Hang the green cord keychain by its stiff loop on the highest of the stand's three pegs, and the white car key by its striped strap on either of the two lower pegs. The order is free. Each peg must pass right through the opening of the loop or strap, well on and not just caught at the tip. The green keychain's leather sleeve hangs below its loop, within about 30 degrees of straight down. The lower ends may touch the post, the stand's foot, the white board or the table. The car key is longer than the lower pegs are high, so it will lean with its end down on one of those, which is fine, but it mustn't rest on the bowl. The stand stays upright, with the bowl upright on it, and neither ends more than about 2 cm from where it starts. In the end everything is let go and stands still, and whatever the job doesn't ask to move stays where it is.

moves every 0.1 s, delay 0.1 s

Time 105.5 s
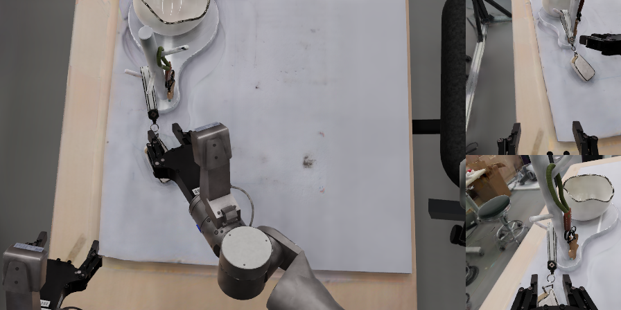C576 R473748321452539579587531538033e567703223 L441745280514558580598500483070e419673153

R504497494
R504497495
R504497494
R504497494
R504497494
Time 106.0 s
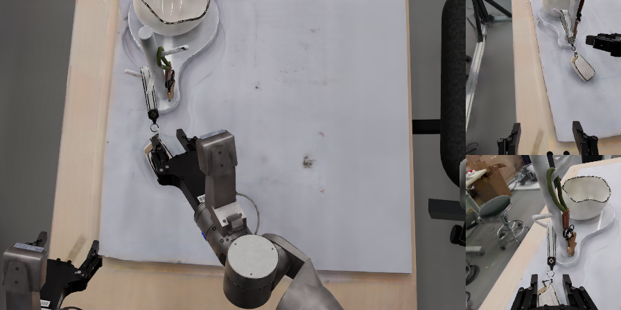C576 R475746318452539579587531538033e570703222 L441745280514558580598500483070e419673153

R503498496
R501499498
hold
hold
hold
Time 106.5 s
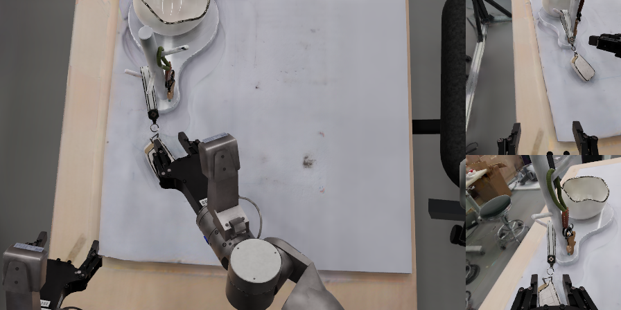C576 R475746317452539579587531538033e572703221 L441745280514558580598500483070e419673153

hold
hold
hold
hold
hold
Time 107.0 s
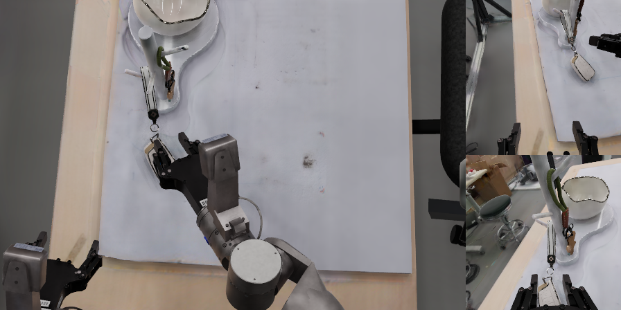C576 R475746317452539579587531538033e572703221 L441745280514558580598500483070e419673153

hold
hold
hold
hold
hold
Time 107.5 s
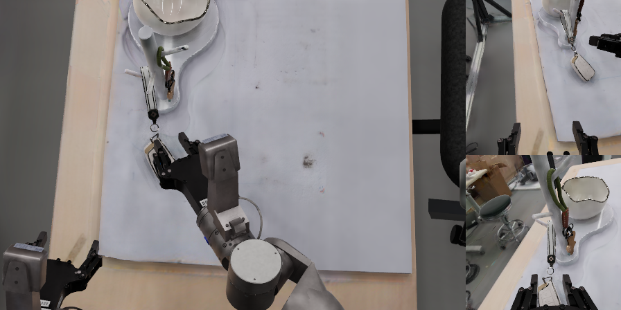C576 R476746317452539579587531538033e572703221 L441745280514558580598500483070e419673153

done
